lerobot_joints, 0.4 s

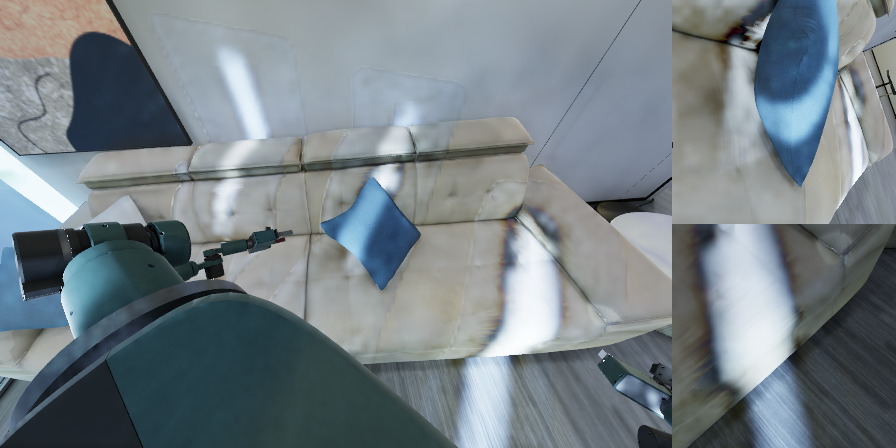R joints 119 -89 72 77 -9 -52 -157, 651 -399 337, 75 0 -66, -1 -100 -1, 86. L joints -60 -59 80 -76 28 -38 -108, 449 621 286, 89 -28 -36, 14 -59 80, 86. Base. Head 40 49. Camera 150 38 1015, 49 46 -74, 64 -77 -7
{"right_j1.pos": 118.6, "right_j2.pos": -89.0, "right_j3.pos": 72.3, "right_j4.pos": 76.5, "right_j5.pos": -8.8, "right_j6.pos": -52.0, "right_j7.pos": -157.5, "right_grip.pos": 100, "left_j1.pos": -60.4, "left_j2.pos": -59.5, "left_j3.pos": 80.2, "left_j4.pos": -75.7, "left_j5.pos": 28.1, "left_j6.pos": -38.2, "left_j7.pos": -108.3, "left_grip.pos": 100, "forward.pos": 0.0, "left.pos": 0.0, "turn_left.pos": 0.0, "pan.pos": 40.0, "tilt.pos": 48.6}

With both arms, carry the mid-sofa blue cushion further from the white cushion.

{"right_j1.pos": 118.6, "right_j2.pos": -89.0, "right_j3.pos": 72.3, "right_j4.pos": 76.5, "right_j5.pos": -8.8, "right_j6.pos": -52.0, "right_j7.pos": -157.5, "right_grip.pos": 100, "left_j1.pos": -60.4, "left_j2.pos": -59.5, "left_j3.pos": 80.2, "left_j4.pos": -75.7, "left_j5.pos": 28.1, "left_j6.pos": -38.1, "left_j7.pos": -108.2, "left_grip.pos": 100, "forward.pos": 18.0, "left.pos": -7.7, "turn_left.pos": -1.4, "pan.pos": 40.0, "tilt.pos": 48.6}
